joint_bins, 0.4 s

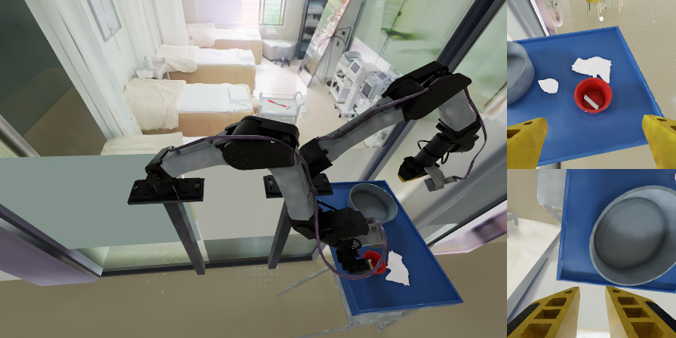R joints -84 139 103 -59 0 82, 42 -628 153, -2 9 -100, -24 97 9, 23. L joints -112 147 83 29 -11 -7, -193 -364 130, -12 -82 -56, -99 15 -1, 86. Camera -406 4 732, 67 -10 -74, -9 -99 5

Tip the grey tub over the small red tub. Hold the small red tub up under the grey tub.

128 128 129 127 128 127 66 128 128 128 128 128 128 234
